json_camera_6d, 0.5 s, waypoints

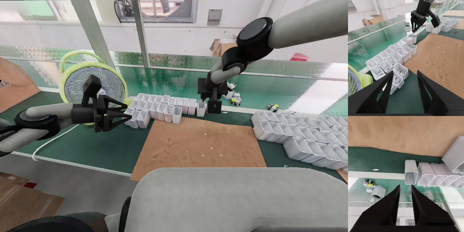R 140 -71 472, 4 41 91, -99 -7 8, 25. L -164 -14 376, 78 -7 62, 50 66 -56, 55. Base. Camera 375, 0 -70 -71
{"right": {"position": [0.140, -0.071, 0.472], "rotation": [-0.097, 0.907, -0.409, -0.994, -0.072, 0.077], "gripper": 0.025}, "left": {"position": [-0.164, -0.014, 0.376], "rotation": [0.373, -0.746, -0.552, 0.498, 0.662, -0.560], "gripper": 0.055}, "base": [0.000, 0.000, 0.000]}

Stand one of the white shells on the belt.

{"right": {"position": [0.141, -0.057, 0.497], "rotation": [-0.087, 0.908, -0.410, -0.995, -0.063, 0.071], "gripper": 0.025}, "left": {"position": [-0.164, -0.015, 0.376], "rotation": [0.372, -0.746, -0.553, 0.498, 0.662, -0.559], "gripper": 0.056}, "base": [0.000, 0.000, 0.000]}
